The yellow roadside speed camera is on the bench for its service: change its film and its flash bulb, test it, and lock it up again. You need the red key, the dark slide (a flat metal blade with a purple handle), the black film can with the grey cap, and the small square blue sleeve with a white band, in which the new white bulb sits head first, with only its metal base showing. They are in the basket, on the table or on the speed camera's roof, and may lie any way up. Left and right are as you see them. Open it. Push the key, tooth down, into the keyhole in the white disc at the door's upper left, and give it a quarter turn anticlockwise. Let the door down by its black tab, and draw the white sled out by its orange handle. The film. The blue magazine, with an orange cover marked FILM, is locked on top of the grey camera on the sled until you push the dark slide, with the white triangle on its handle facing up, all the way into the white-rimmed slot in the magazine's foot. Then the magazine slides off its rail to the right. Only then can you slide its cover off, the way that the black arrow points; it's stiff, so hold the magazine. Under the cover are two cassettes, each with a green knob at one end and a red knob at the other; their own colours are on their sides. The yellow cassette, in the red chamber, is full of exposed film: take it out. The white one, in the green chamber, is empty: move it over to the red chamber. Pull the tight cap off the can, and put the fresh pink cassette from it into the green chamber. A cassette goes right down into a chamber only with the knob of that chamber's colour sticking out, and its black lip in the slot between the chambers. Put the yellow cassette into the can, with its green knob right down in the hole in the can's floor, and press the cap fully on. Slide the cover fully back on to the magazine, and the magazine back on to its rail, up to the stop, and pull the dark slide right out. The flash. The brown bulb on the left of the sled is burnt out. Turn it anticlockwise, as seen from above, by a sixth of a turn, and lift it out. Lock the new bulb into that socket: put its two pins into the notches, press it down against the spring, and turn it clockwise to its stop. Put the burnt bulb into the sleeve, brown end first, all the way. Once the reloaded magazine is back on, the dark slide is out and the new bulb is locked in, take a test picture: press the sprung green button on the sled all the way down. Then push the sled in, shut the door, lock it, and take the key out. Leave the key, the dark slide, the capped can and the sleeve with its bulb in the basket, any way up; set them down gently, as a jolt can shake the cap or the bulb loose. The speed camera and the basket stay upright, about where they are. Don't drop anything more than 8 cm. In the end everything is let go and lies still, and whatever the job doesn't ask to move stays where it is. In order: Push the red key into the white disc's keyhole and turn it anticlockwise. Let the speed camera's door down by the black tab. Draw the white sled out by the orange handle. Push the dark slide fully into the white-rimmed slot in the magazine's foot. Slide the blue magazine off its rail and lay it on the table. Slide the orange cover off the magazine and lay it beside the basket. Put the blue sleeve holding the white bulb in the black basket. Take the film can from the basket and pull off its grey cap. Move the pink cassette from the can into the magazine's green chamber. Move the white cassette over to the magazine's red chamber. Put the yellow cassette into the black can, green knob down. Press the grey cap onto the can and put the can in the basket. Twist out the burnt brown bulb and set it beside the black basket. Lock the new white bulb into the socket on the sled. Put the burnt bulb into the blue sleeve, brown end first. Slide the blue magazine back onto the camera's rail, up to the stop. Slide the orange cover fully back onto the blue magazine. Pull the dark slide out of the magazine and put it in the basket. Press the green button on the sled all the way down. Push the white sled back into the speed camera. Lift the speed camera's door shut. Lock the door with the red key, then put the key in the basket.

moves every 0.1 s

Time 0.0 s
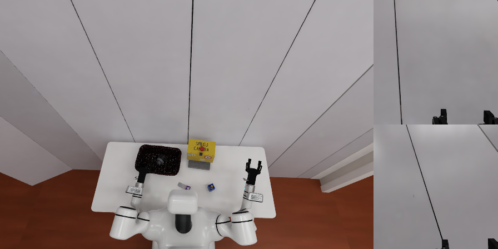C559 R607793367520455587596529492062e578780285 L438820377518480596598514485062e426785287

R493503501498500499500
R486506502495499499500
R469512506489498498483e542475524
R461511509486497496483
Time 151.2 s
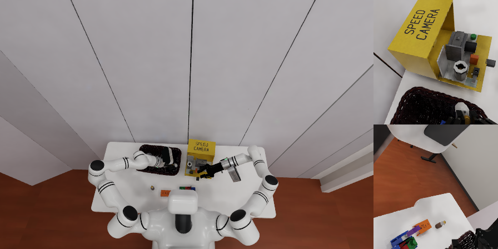C559 R522797346411541479454426550033e600742315 L484819369549583525522515404014e401727325

R499498500 L507485489502485474490
L508488484501486474490
L511489481500486473490
L514490479499488473490
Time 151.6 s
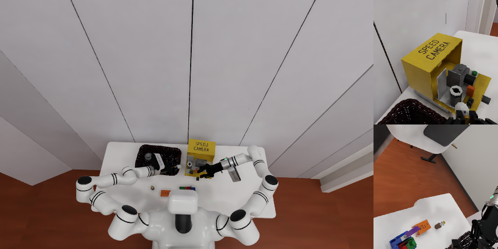C559 R522797346411541479454426549033e600742315 L489813362571560536544502410014e389736311

L517491478497490472490
L518487481497491471490
L520482483499494471490
L521485479498494470490
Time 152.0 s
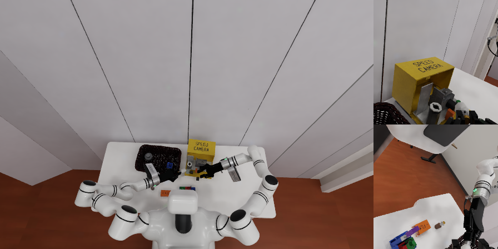C559 R522796346411541478454426549033e600742315 L494810355584534542551478417014e390742308

L521486477497496470490
L521486475496498469490
L521485477496500470490
L522486476496501470490
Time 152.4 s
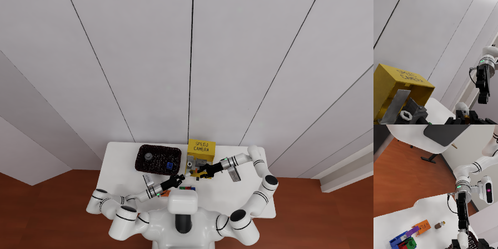C559 R522796346411541479454426549033e600742315 L501805345589496545538450422014e399762303

L519487480497502475490
L516489481497503479490
L510491488499502486490
L508494491500501491490
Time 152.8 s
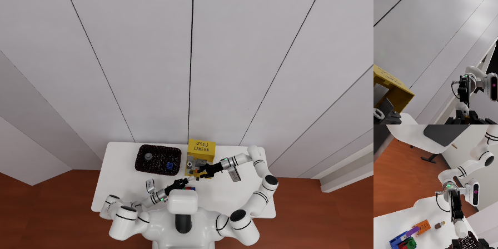C559 R522796346411541479454426549033e600742315 L506801339587476544522439424014e410774299

L504497495499501496490
L502499497
hold
hold
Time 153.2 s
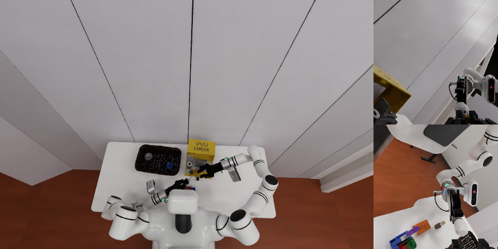C559 R522796346411541479454426549033e600742315 L507801339586475544520438424014e411775299

hold
R495502496
R490503492498500500500
R485507489497501499500
R480509487497501499500
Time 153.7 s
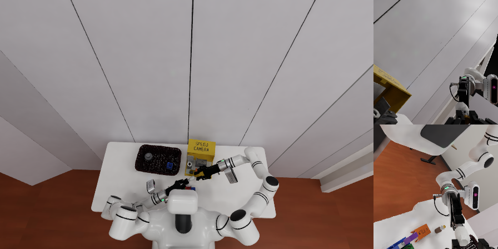C559 R518797343411540478454427550033e600743314 L507801339586475544520438424014e411775299

R482510490
R485510494
R492506497
R498503498
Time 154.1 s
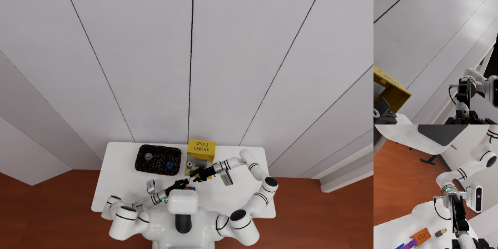C559 R512800341411540477454427551033e600744314 L507801338586475543520438424014e411775299

R500502499499500499467
R500502499499500499467
R499501500500500500479
R500501500500500500479
R500501500500500500479
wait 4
L500499499500500500514
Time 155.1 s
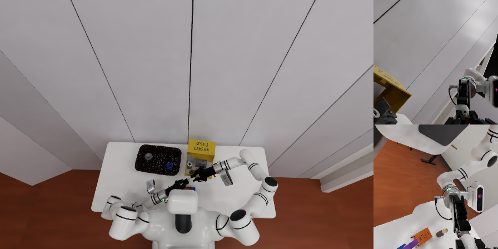C559 R512800341412541477453428552022e600744314 L507801338586475543520438424014e411775299

L500499499500500500513
L500500500500500499510
hold
hold
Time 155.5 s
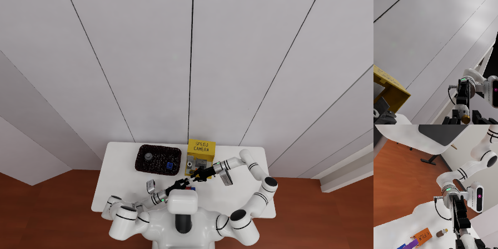C559 R512800341412541477454428552022e600744314 L507801338586474543519438424025e411775299

hold
hold
R507498503504499500490 L493502496
R514495506508498500490 L486504493
R531489513518496499490 L479509493505498508500
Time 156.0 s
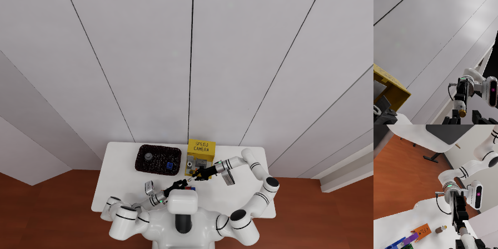C559 R516799342412543479452423542022e602742313 L503802337586475543521440423025e409774298

R544485517526493498490 L475512495509496515500
R543487520529491495490 L473515499513496522500
R535491520531489494490 L474516502516496527500
R519498521531486492490 L474515505517498528500
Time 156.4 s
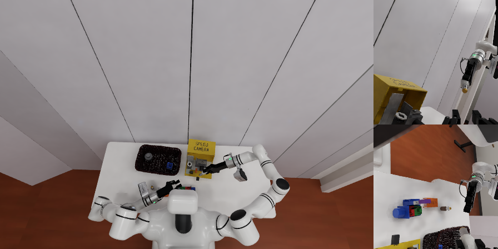C559 R531795350419557488442418498022e607734310 L494807336589492545540468414025e398765296

R508505521530484490490 L474516504516499529500
R499506521529481490490 L474516505517501529500
R498507521528481489490e493494509 L473517504516502528500
R496507521527479488490e491495511 L474516504517504528500e481469491
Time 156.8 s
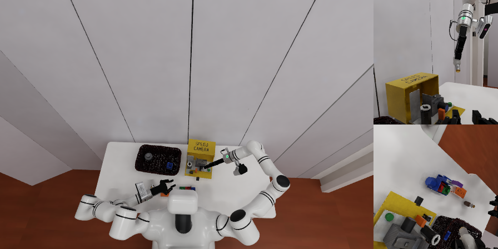C559 R533798358433574495437440451022e606729313 L485813339588516544543510410025e388752296

R495508520526478488490 L474515504516505528500e483470490
R492508520524477487490 L473517503516507529500
R491510519522476486490 L473517503515509529500
R478513518519474486490 L474516503515511528500
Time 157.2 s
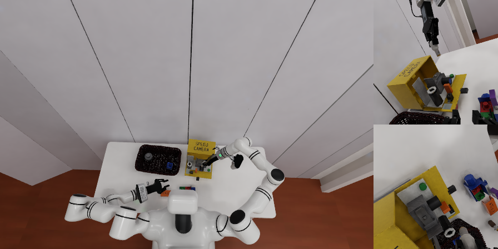C559 R531803366451587501451474417022e598726321 L475819340582539541521547414025e383740294

R468518516517474485490 L475514504515512527500
R452523514514474485490 L475514504514514526500
R444528513511474485490 L474514504514515526500
R454524506507481490490 L474513506514517526500
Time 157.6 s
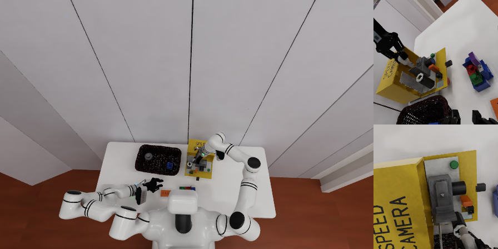C559 R514813373471596504480498402022e577727333 L465825341572559536482566427025e382731295

R470519500503488494490 L475513504512518526500
R489511501501495497490 L475513506512519525500
R494503499 L476513506511520524500
L477512506509521523500
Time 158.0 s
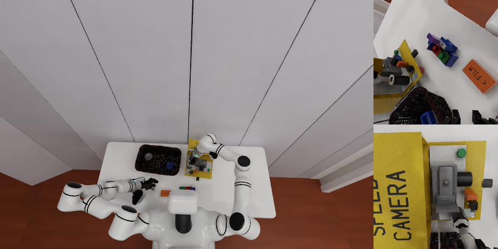C559 R509817374474597504487500401022e568728335 L455831342557577529441563449025e384722302

L479509507508522521500
L482506509507519517500
L486504509506516514500
L491503506504511509500
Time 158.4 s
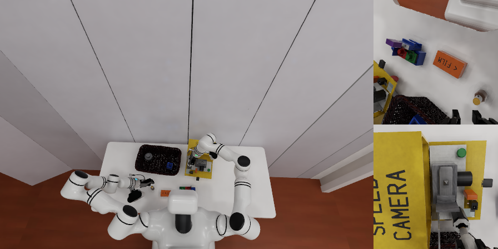C559 R509817374474597504487500401022e568728335 L448835344545586523418550472025e389716311

L496501505503507505500
L498501503501503502500
L500501503
L501500502
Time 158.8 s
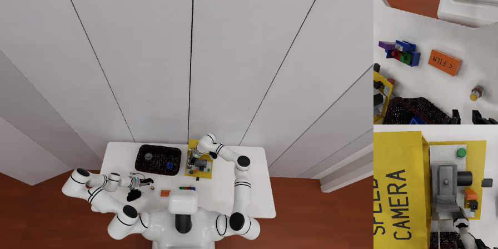C559 R509817374474597504487500401022e568728335 L447835344543587522415548476025e390715313

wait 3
R500501500
R501502500501500501490
R501504500
R502506501
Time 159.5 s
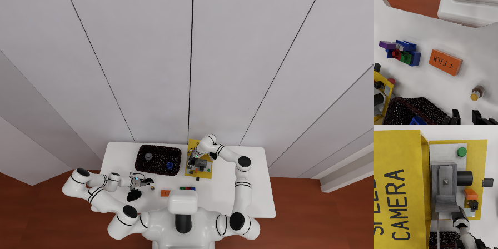C559 R509818374474596504488501401022e569729334 L447835345543587522415548476025e390715313

R501506501
R501507500
R501508500
R501508500
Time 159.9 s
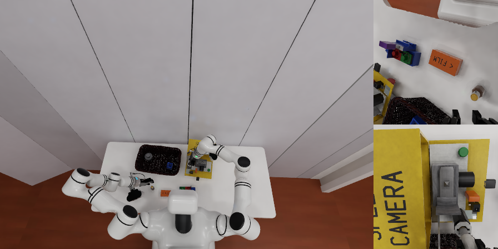C559 R509821374474596505487501401022e569730334 L447835345543587522416548476025e390715313

R501507500
R500507500
R500506500
R500505500
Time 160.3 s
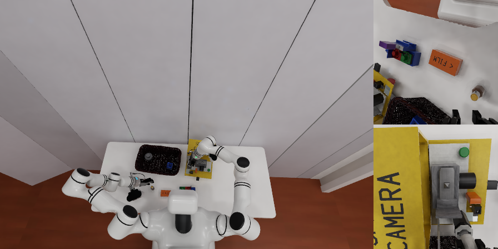C559 R509823374474596505487501401022e568732334 L447835345543587522416548476025e390715313

R500504500
R500503500
R501502500
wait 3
R500501500500508500490
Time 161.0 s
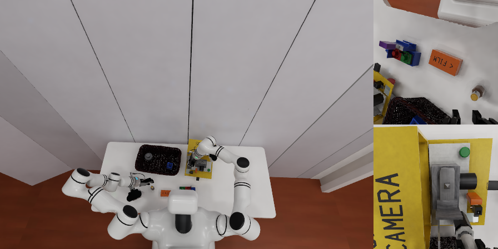C559 R509824374474596505485501401022e569732334 L447835345543587522416548476025e390715313

R500501500500517500490
R501500500500519500490
R501499500500518500490
R500499500501518500490
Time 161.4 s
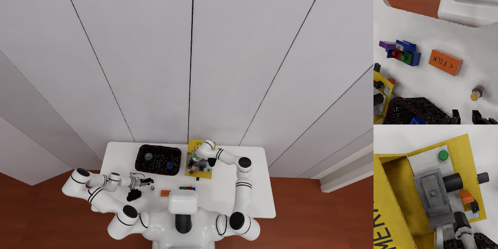C559 R509824374476596512457501410022e571731334 L447835345543587522416548476025e390715313

R500500500501518500490
R500499500500518500490
R500499500500518500490
R500499500500518499490
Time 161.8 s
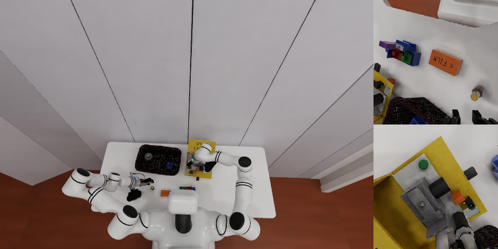C559 R509824374480596518433500426022e570730334 L447835345543587522416548476025e390715313

R500499500500518499490
R500500500501517499490e494504500
R500500499501517499490e493505500
R500500499500516500490
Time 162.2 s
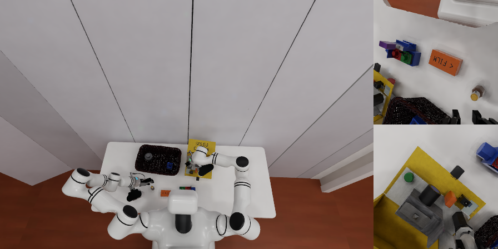C559 R509824374486596523415501447022e568730334 L447835345543587522416548476025e390715313

R500500499500513500490
R500500499500509499490
R499500499500506499490
R500500499500506500490
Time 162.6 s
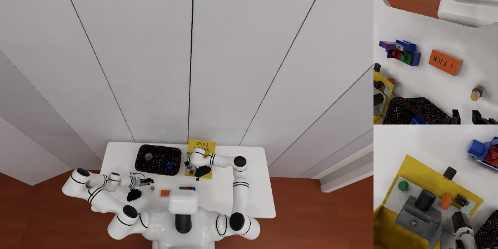C559 R509824374490596525409501459022e565730335 L447835345543587522416548476025e390715313

R500500499500506500490
R500500499500506499490
R500500499500506499490
R500500500500500500490
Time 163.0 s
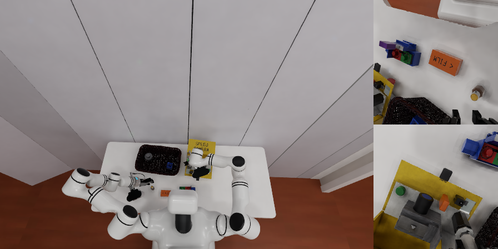C559 R509824374492596526406502465022e564730335 L447835345543587522416548476025e390715313

R500500500500500500490
hold
hold
hold
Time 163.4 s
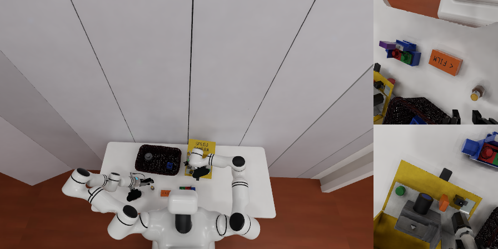C559 R509824374492596526406501466022e564730335 L447835345543587522416548476025e390715313

hold
R500500500500500500514
R500500500500500500513
R500500500500500500511
hold
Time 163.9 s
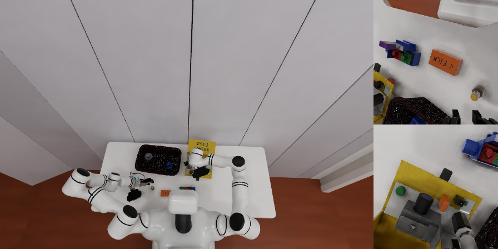C559 R509824373492596526406501466034e564730335 L447835345543587522416548476025e390715313

hold
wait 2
R500491500 L497500500501497506500
R500483500 L495500499502494511500
R500479502 L495499499502495518500
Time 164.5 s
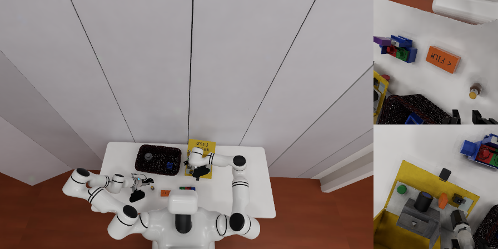C559 R509820373492596526406501466034e564728335 L446835345532591526412539473025e393715315

R501480501 L493501499501497525500
R501488501 L502499502500503525500
R500496501 L506500502498507524500
L507500502498506517500
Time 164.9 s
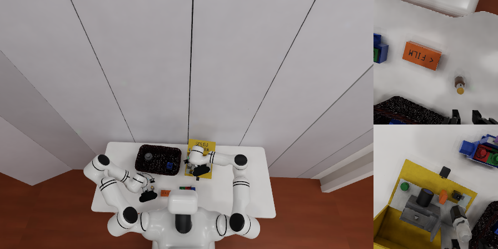C559 R509816373492596526406501466034e565725335 L445835345500596526404507475025e408716330

L506500501498505511500
L501501500499502506500
hold
hold
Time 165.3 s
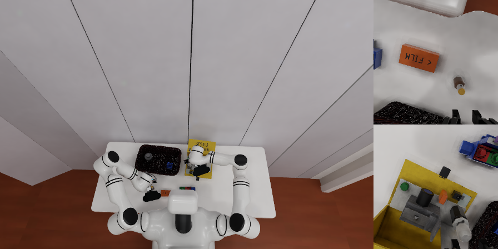C559 R509816373492596526406501466034e565725335 L446835345494596526403500477025e417717335

hold
hold
L502509492
L504519483
L504525482498500500500
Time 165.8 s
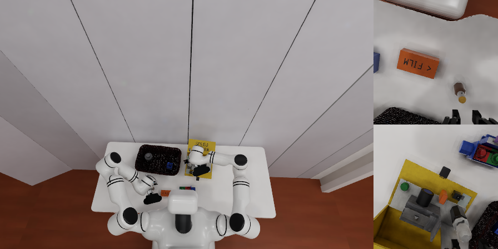C559 R509816373492596526406501466034e565725335 L447839343493596527403500477025e417721336

L503524489
L501520498
L500519499
L500511500
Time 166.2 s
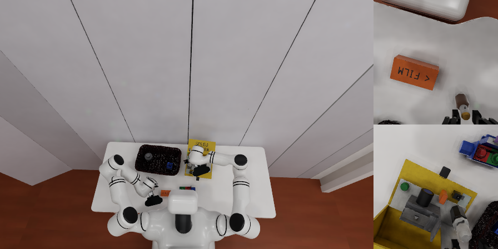C559 R509816373492596526406501466034e565725335 L447847341493596525403499476025e418730336

L501504498
hold
Le496503498
Le496503498
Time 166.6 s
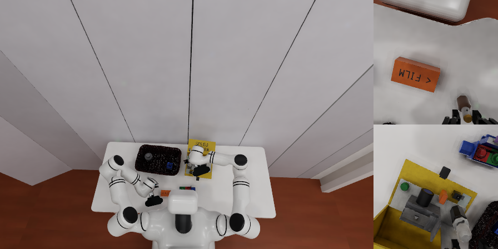C559 R509816373492596526406501466034e565725335 L448848341494597525403500477025e418731335

L498501499
hold
hold
hold
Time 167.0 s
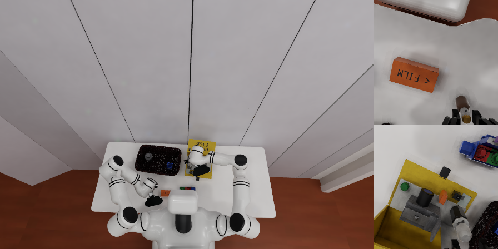C559 R509816373492596526406501466034e565725335 L448848341493597525403499477025e418731335

L500500500500500500475
L499500500500500500475
L500500500500500500487
L500500500500500500488
L500500500500500500488
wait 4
